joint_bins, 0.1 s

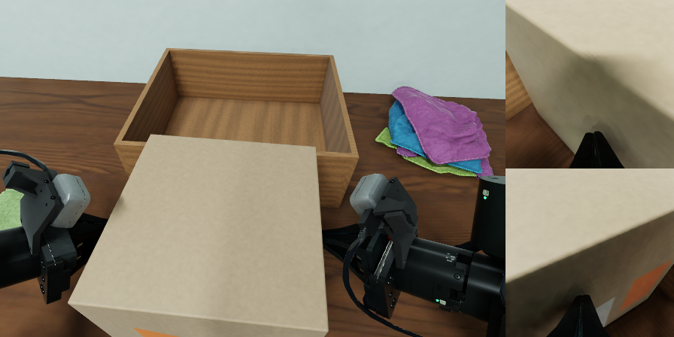R joints 3 43 14 -10 -49 -31, 209 -117 141, 49 77 -41, 84 -54 0, 0. L joints 5 34 12 -16 47 29, 211 149 132, 60 -67 -44, -74 -67 1, 0. Camera 22 -32 470, 67 3 -74, 6 -100 2

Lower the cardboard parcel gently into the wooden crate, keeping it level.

128 129 128 128 126 127 0 128 128 128 127 130 129 0
